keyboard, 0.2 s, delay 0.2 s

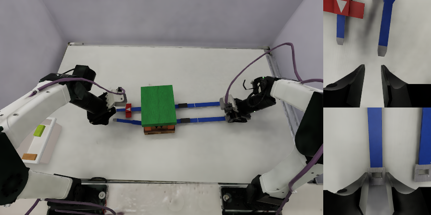R 292 684 298, -57 82 -1, -7 -3 100, 28. L -225 623 267, 40 92 4, 29 -9 -95, 26. Camera 706, -1 89 45, 100 1 0

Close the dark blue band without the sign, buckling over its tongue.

R> x5 L> a3 f1 w2 k5 q13 l7 x9
